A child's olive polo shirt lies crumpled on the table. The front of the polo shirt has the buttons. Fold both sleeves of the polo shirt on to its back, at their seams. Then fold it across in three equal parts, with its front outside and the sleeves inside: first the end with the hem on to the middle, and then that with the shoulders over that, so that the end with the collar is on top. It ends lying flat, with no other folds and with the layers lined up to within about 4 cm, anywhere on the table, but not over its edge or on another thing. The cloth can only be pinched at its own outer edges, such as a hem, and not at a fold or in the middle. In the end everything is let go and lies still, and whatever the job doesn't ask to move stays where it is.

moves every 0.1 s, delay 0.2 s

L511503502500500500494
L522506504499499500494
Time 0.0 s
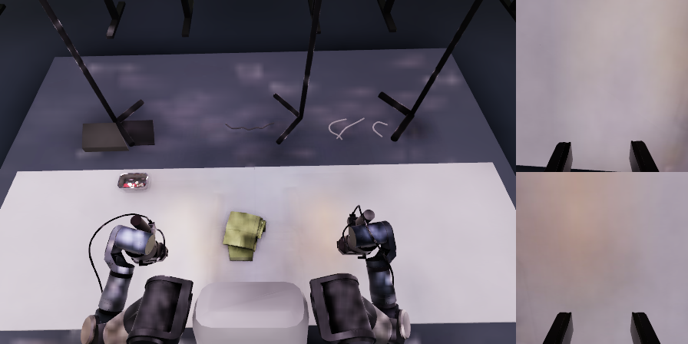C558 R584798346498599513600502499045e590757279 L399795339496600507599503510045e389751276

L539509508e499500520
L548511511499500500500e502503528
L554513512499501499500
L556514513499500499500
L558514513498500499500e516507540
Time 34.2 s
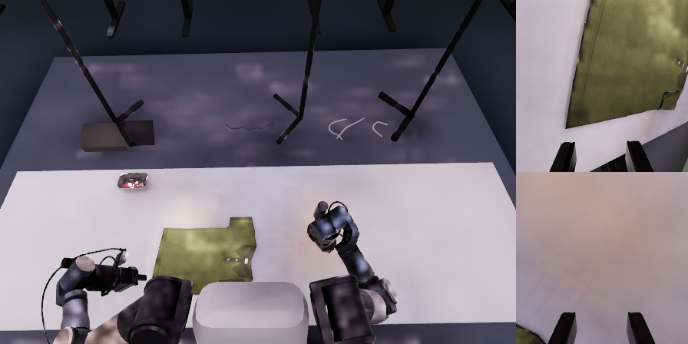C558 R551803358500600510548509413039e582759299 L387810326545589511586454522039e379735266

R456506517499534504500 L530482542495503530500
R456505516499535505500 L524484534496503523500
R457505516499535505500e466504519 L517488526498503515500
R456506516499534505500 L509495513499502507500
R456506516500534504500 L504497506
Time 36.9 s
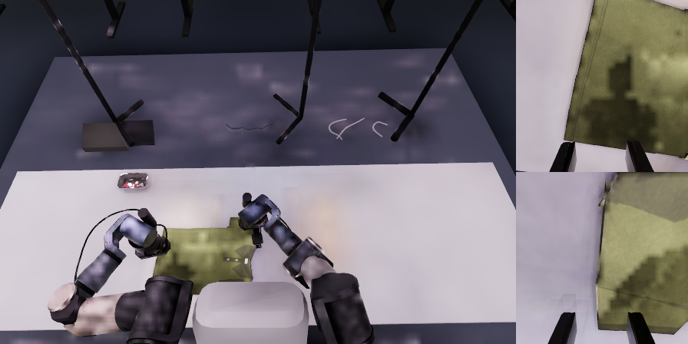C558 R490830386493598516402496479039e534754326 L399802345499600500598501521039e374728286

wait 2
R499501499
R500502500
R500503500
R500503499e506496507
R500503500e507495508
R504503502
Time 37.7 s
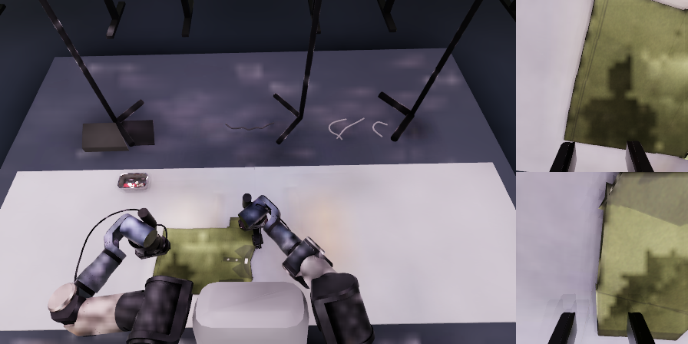C558 R489831385491598515402495479039e534753326 L399802345499600500598501521039e374728286

R501502501
hold
R500502500
R500503500e505495507
R500503499e506494508
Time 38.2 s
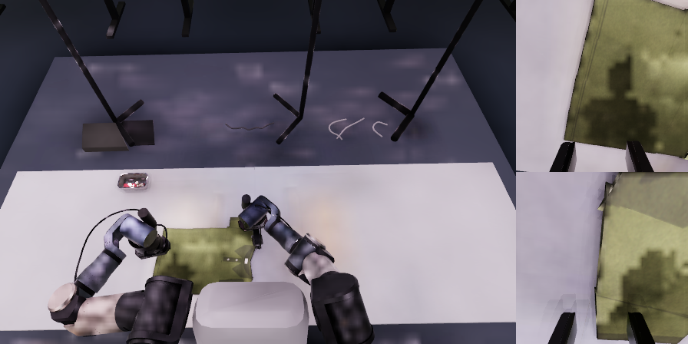C558 R490832386492598516402496479039e535752328 L399802345499600500598501521039e374728286

R504502502
R500500500
R500500500
hold
hold
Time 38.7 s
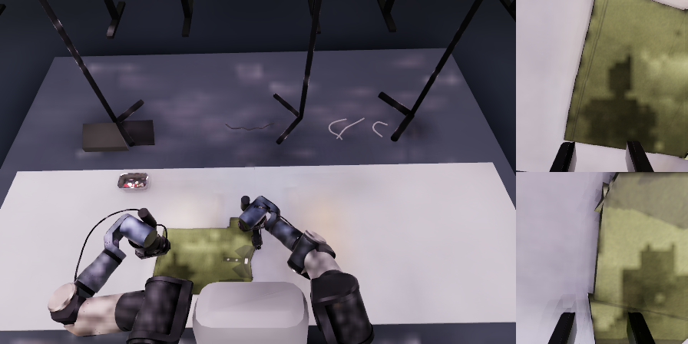C558 R489833386492598516402496479039e536751330 L399802345499600500598501521039e374728286

hold
R501500500500500500461
R500500500500500500461
R501501500500500500475
R501501500500500500488
R501501499500500500488
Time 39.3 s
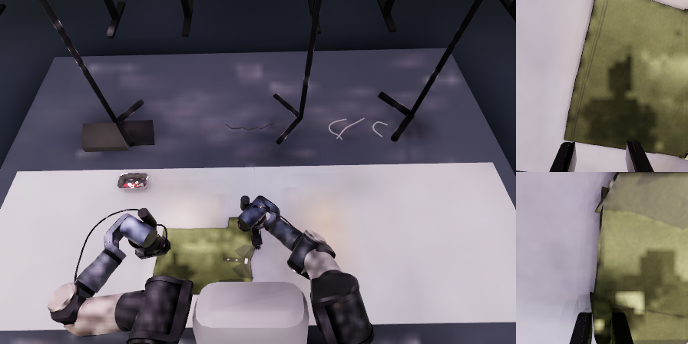C558 R489832386492598516402496479012e536750330 L399802345499600500598501521039e374728286

R501501499500500500488
hold
hold
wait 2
R498485500500498501490
R496469500500495501490
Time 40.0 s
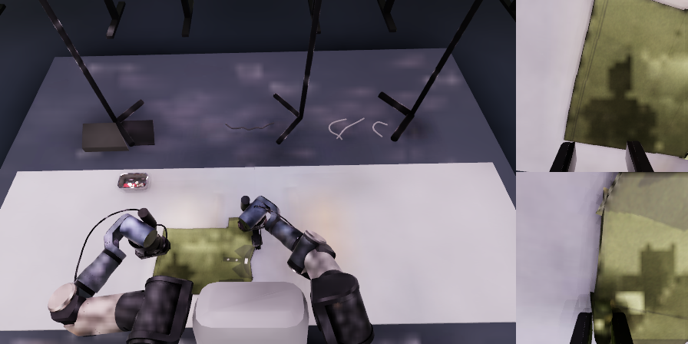C558 R489833386492598516402496479012e538750330 L399802345499600500598501521039e374728286

R491451503502491503490
R489440504502487505490
R486436505505478508490
R485435505507470511490
R485436504508468512490
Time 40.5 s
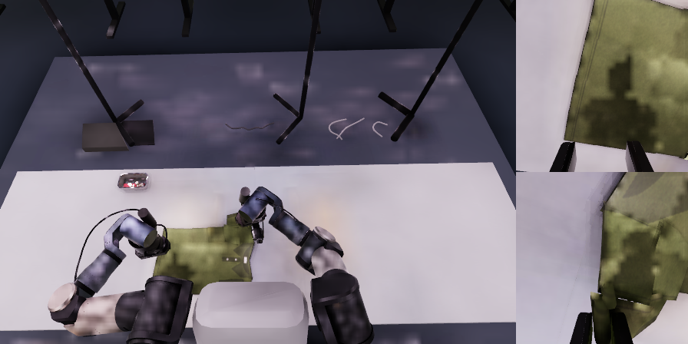C558 R485809385482597515410490457012e546748333 L399802345499600500598501521039e374728286

R485434505509469512490
R484434504511470514490
R484435505514471516490
R484437504515472516490
R484437503516473516490
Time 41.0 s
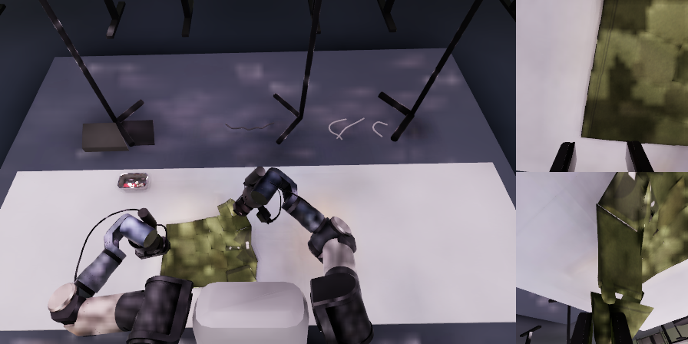C558 R476776386451586511454485412012e555741339 L399802345499600500598501521039e374728286

R483437504519475517490
R483438504521477518490
R483439503522478518490e494496503
R483439503523478518490e488495505
R481438502524480517490
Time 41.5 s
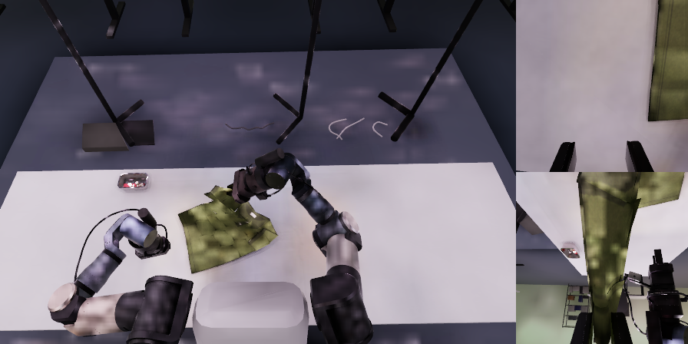C558 R468745387423563507501513401012e557735342 L399802345499600500598501521039e374728286

R481436503527483516490
R480435502526485516490
R481435501524487515490
R482435501521491514490
R483434502518493512490
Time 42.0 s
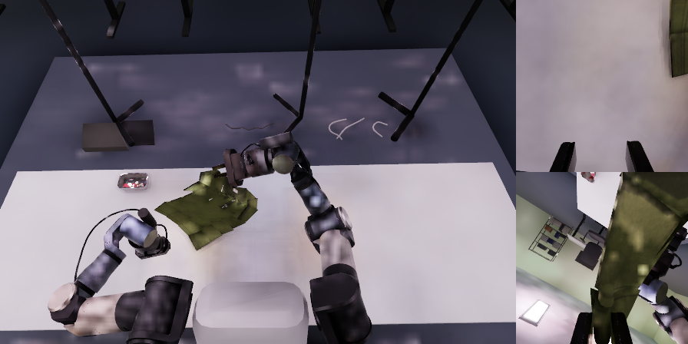C558 R458714387407536502521559422012e551729345 L399802345499600500598501521039e374728286

R487448501513495509490
R490459500509497507490
R495479500505498504490
R498491499
R499498500
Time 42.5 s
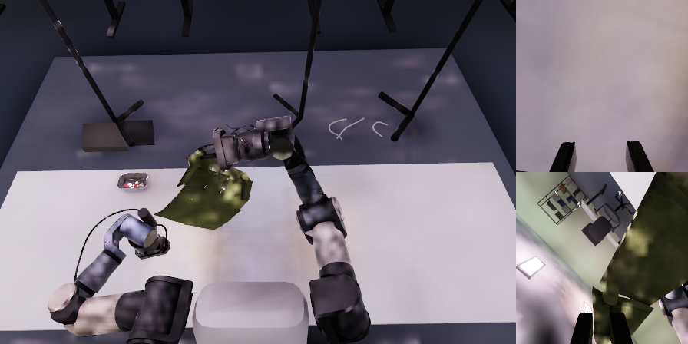C558 R453691388402521500517577438012e545721349 L399802345499600500598501521039e374728286

R500497499
R500497499
R500497499
R500498500
hold
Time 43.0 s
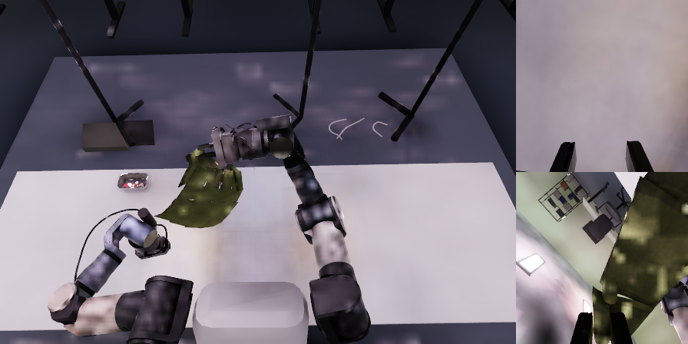C558 R453691388402521500516577438012e544720349 L399802345499600500598501521039e374728286

hold
hold
hold
hold
hold
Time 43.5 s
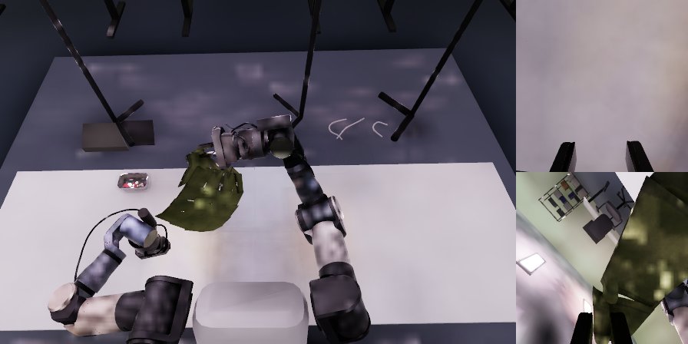C558 R453691388402521500516577438012e544720349 L399802345499600500598501521039e374728286

hold
hold
hold
hold
hold
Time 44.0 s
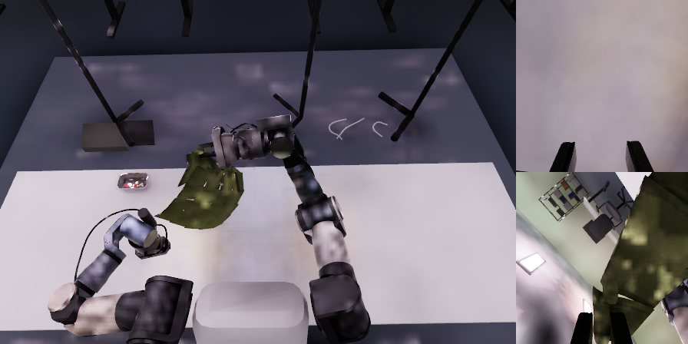C558 R453691388402521500516577438012e544720349 L399802345499600500598501521039e374728286

hold
hold
hold
hold
hold
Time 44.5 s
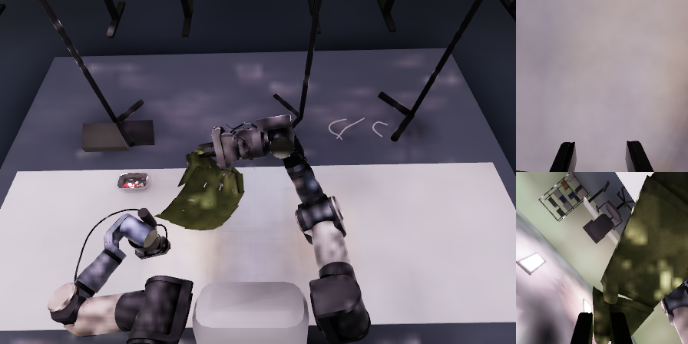C558 R453691388402521500516577438012e544720349 L399802345499600500598501521039e374728286

hold
hold
hold
hold
hold
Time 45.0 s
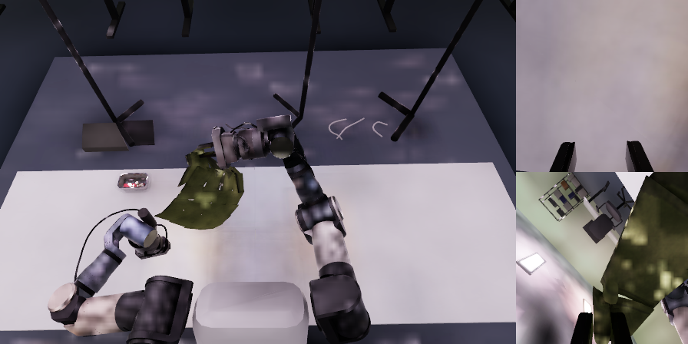C558 R453691388402521500516577438012e544720349 L399802345499600500598501521039e374728286

hold
hold
hold
hold
hold
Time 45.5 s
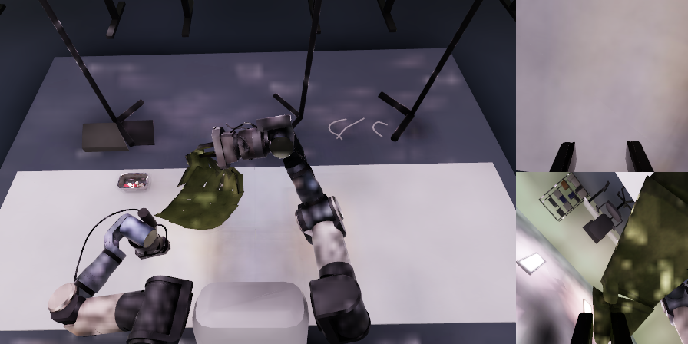C558 R453691388402521500516577438012e544720349 L399802345499600500598501521039e374728286

hold
hold
hold
hold
hold
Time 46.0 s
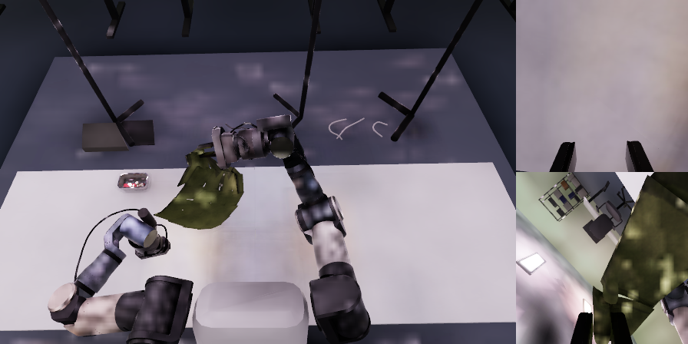C558 R453691388402521500516577438012e545721348 L399802345499600500598501521039e374728286

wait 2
R508505494
R516511489499499499490
R524518487499498498490
R526519486499498498490
R535526481499497498490
R543532475499496498490
R547538474502496496490
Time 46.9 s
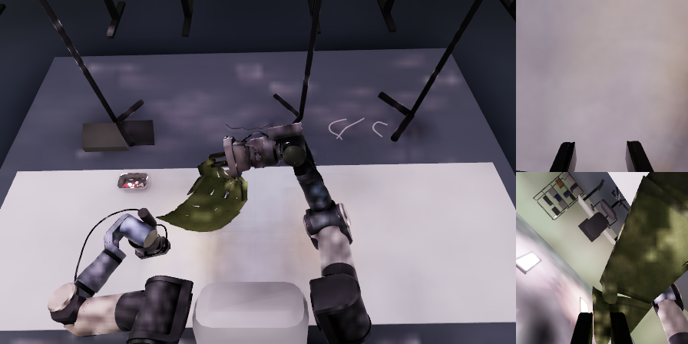C558 R465699380403523496520576438012e554730345 L399802345499600500598501521039e374728286

R547539474505496494490
R547540474505496493490
R546541474505496494490
R546541474506497494490
R546541474507497493490
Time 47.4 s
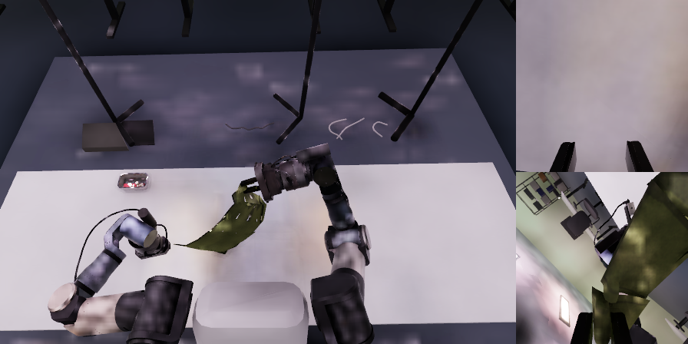C558 R489718366406531490532579447012e571742332 L399802345499600500598501521039e374728286

R546541474507497493490
R546541474507497493490
R546540473506498493490e536504453
R546540473506498493490e537498450
R546541473506498493490
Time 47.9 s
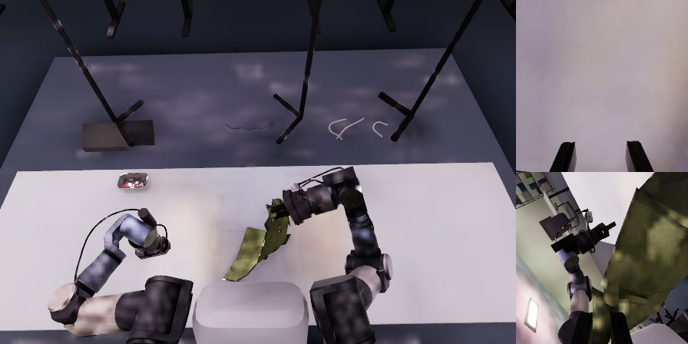C558 R513738353410543490543581461012e587750312 L399802345499600500598501521039e374728286

R546542472506497493490
R545541473506498493490e523491447
R545541473506499493490e522485446
R545543472505500493490
R545543473505500494490
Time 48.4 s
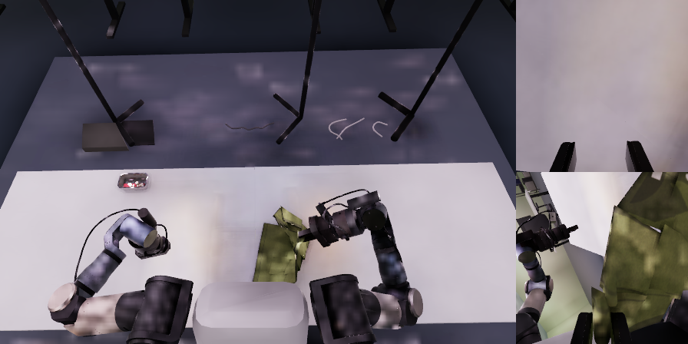C558 R536759341416554493554581476012e599748287 L399802345499600500598501521039e374728286

R544543473505500495490e506485454
R544543473505501494490e507481458
R545543472505500493490
R544543473506500494490
R542543473505501496490
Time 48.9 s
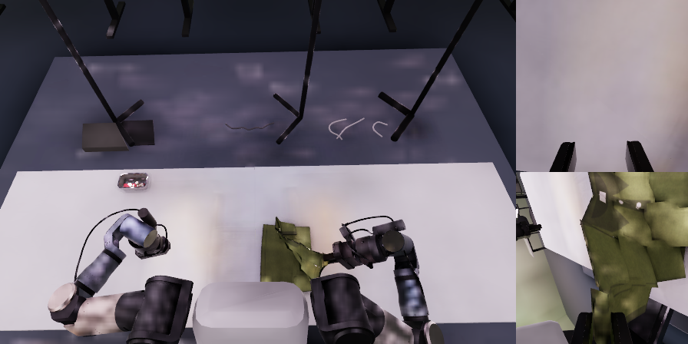C558 R560781328422563501562577487012e602742266 L399802345499600500598501521039e374728286

R542543473504502496490e500489482
R542544473504502496490e502490488
R542544472503501496490
R536547476504501496490
R532550480505501496490
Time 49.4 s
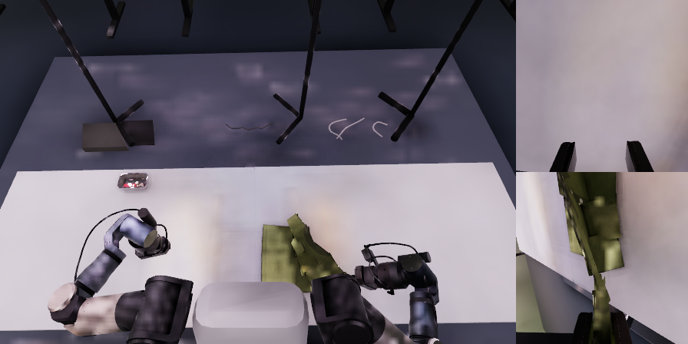C558 R582804315427568509568573495012e600741257 L399802345499600500598501521039e374728286

R513543490503501498490
R496534500502501499490
R493518503
R497505499
hold
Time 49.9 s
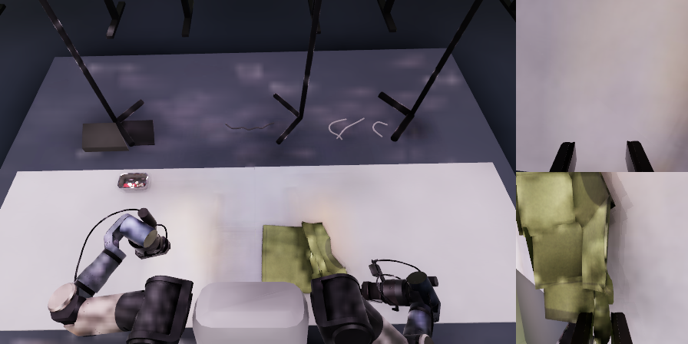C558 R588823312430570515571571499012e597746260 L399802345499600500598501521039e374728286

hold
hold
hold
hold
hold
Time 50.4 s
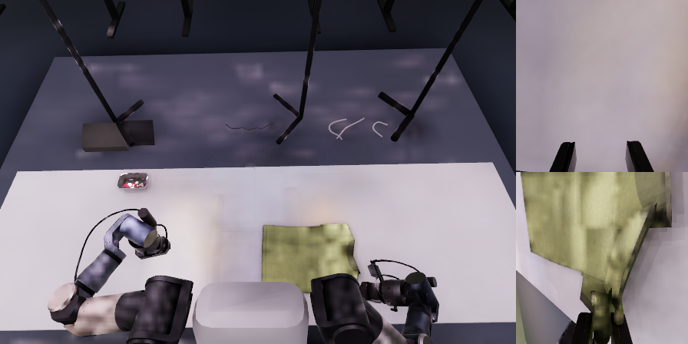C558 R589823312430570515571571499012e597746260 L399802345499600500598501521039e374728286

hold
hold
R504487499498499500490
R508473497497499501490
R496462506496499502490
R480458513494499503490
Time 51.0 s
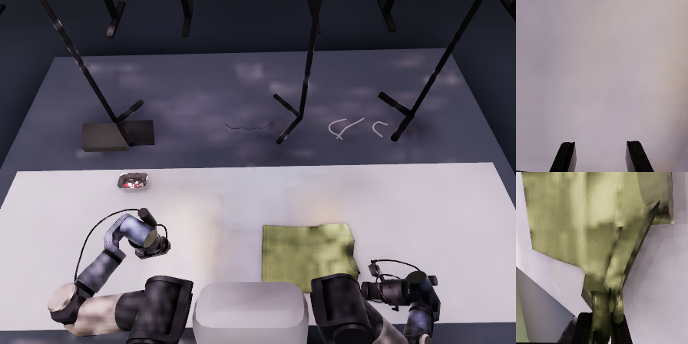C558 R590817311430570512570571498012e598744259 L399802345499600500598501521039e374728286

R469458519495499503490
R467461519496499503490
R465463519496499503490e510489504
R465463520496499503490e512488509
R464464519495499504490
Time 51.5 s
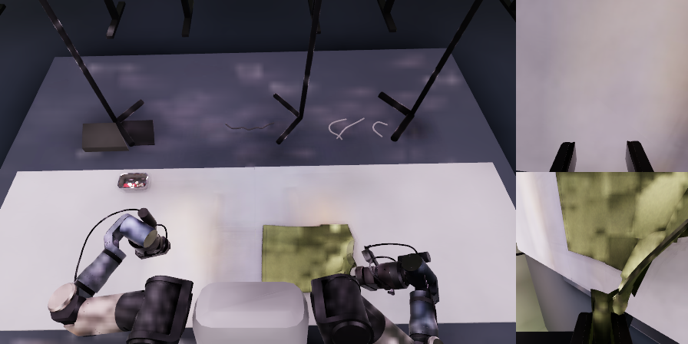C558 R575797320426567505566574490012e602739259 L399802345499600500598501521039e374728286

R463465521495499504490
R463465522495499504490
R463464522495500505490
R463464522495500505490
R463464521495500505490
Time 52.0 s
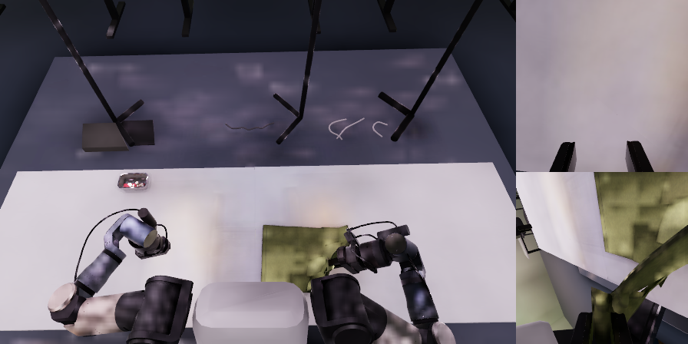C558 R556778330421562498561577481012e607736269 L399802345499600500598501521039e374728286

R462464522495500505490
R462465522495499504490
R462465522495499504490
R462464522495500505490
R461465522495501506490
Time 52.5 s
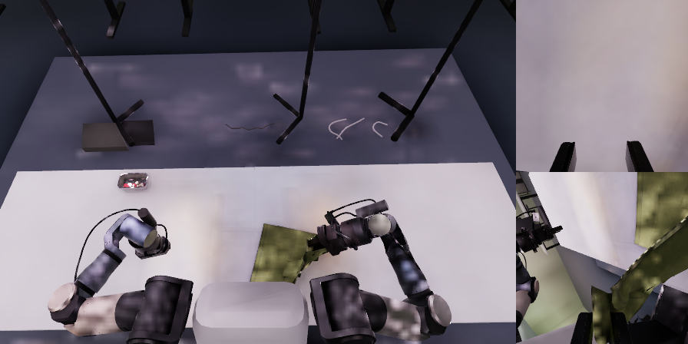C558 R536760341417555492555579471012e608736286 L399802345499600500598501521039e374728286

R461465522495502506490
R461466522495502505490
R461466523495502505490
R461465523495502506490
R461465523495502506490e477501541
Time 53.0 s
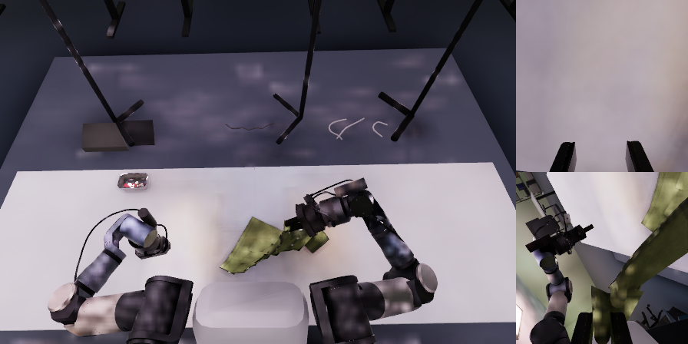C558 R516743352412546489546579460012e603735307 L399802345499600500598501521039e374728286

R461466523494502506490e474500540
R460466522494502506490
R460466522495503506490
R460465523495503506490
R461465523495503505490
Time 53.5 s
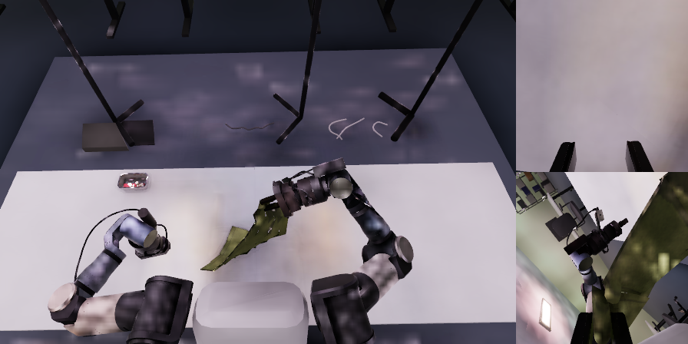C558 R496726363407536489536578449012e591733326 L399802345499600500598501521039e374728286

R460465522495503505490
R460466522495503505490
R460467522495504505490
R460467522498504504490
R459468522500503503490e460483521
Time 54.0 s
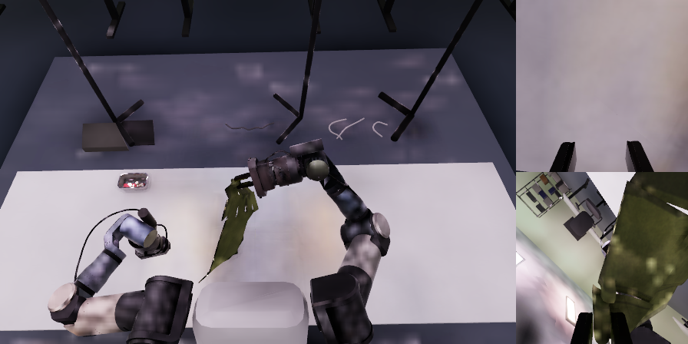C558 R475709375404526493525575439012e575726341 L399802345499600500598501521039e374728286

R459468522500503503490e458481518
R459469521500504503490
R467475518501503502490
R474481513501502502490
R487490507
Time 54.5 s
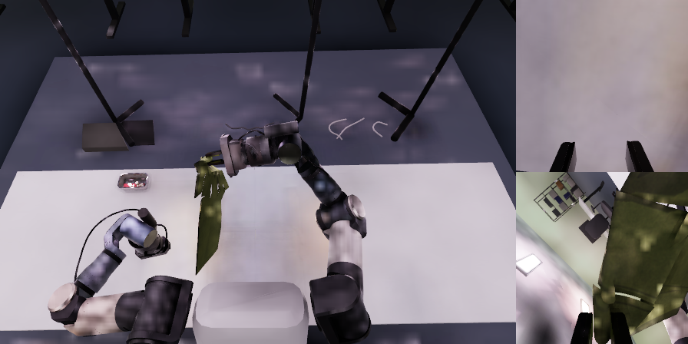C558 R455694386402522499518576437012e558718349 L399802345499600500598501521039e374728286

R496497501
hold
hold
hold
hold
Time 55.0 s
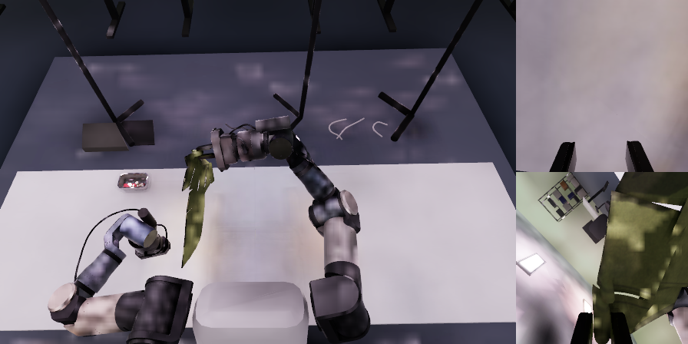C558 R452692387402521500516577438012e553714350 L399802345499600500598501521039e374728286

hold
hold
hold
hold
hold
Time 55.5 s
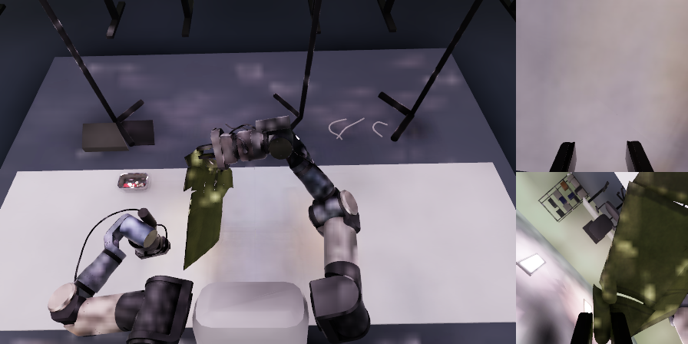C558 R452692387402521500516576438012e553714350 L399802345499600500598501521039e374728286

hold
hold
hold
hold
hold
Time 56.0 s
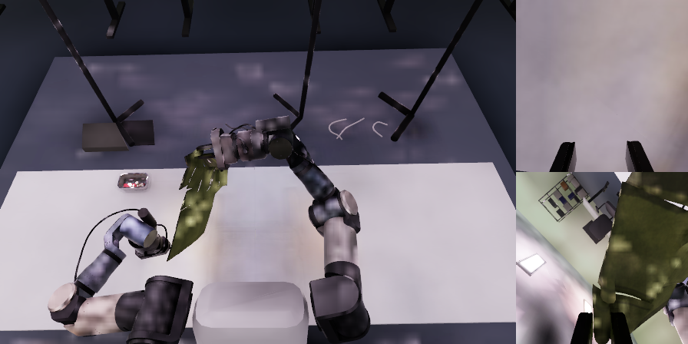C558 R452692387402521500516576438012e553714350 L399802345499600500598501521039e374728286

hold
hold
hold
hold
hold
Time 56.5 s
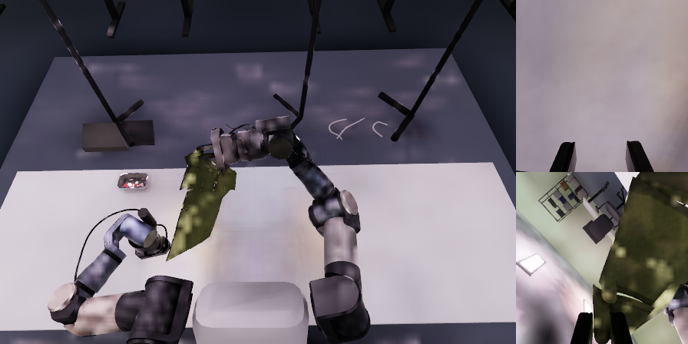C558 R452692387402521500516576438012e553714350 L399802345499600500598501521039e374728286

hold
hold
hold
hold
hold
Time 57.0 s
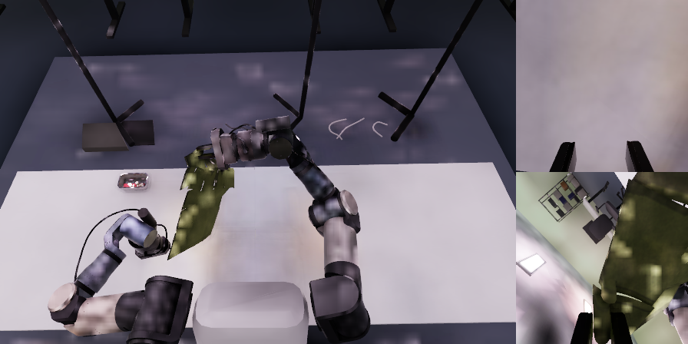C558 R452692387402521500516576438012e553714350 L399802345499600500598501521039e374728286

hold
hold
hold
hold
hold
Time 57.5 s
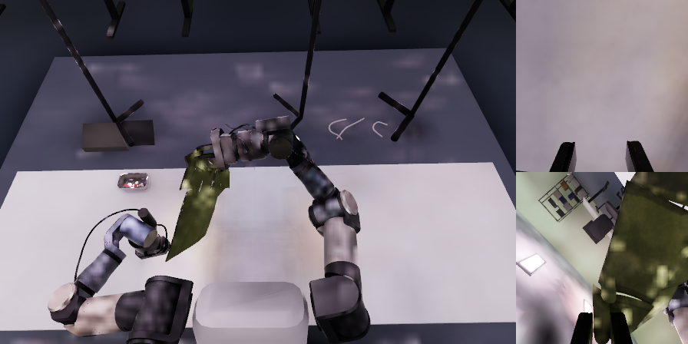C558 R452692387402521500516576438012e553715350 L399802345499600500598501521039e374728286

hold
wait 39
R508505495500499499490
R517510490
R525515488499498499490
R527518486499497498490
